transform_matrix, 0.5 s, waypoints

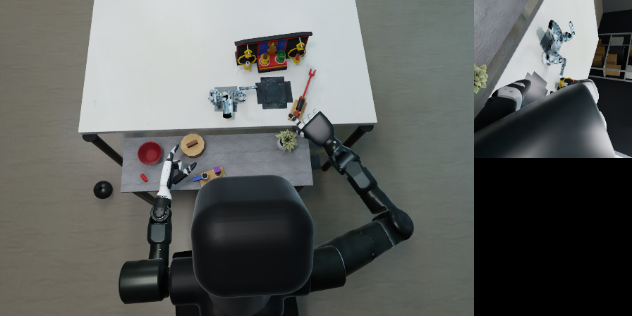R 471 -229 185, 56 65 -51, 40 33 85, 49, tips -28 48 208, -22 111 202, -28 70 135, -50 80 129, -71 91 124. L 413 146 74, 68 -68 28, 73 62 -30, 96, tips 2 16 209, -1 134 206, 19 64 148, 41 72 143, 64 83 142. Camera 33 -11 1188, 30 -2 -95, -6 -100 0
right matrix: -0.723 0.400 0.563 0.471 0.687 0.332 0.646 -0.229 0.071 0.854 -0.515 0.185; gripper: 0.049; thumb: -0.028 0.048 0.208; index: -0.022 0.111 0.202; middle: -0.028 0.070 0.135; ring: -0.050 0.080 0.129; little: -0.071 0.091 0.124
left matrix: -0.031 0.730 0.683 0.413 -0.404 0.616 -0.676 0.146 -0.914 -0.297 0.275 0.074; gripper: 0.096; thumb: 0.002 0.016 0.209; index: -0.001 0.134 0.206; middle: 0.019 0.064 0.148; ring: 0.041 0.072 0.143; little: 0.064 0.083 0.142

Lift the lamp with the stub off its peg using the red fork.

right matrix: -0.657 0.333 0.676 0.500 0.618 0.752 0.231 -0.247 -0.431 0.569 -0.700 0.152; gripper: 0.046
left matrix: -0.030 0.730 0.683 0.412 -0.404 0.616 -0.676 0.144 -0.914 -0.296 0.276 0.074
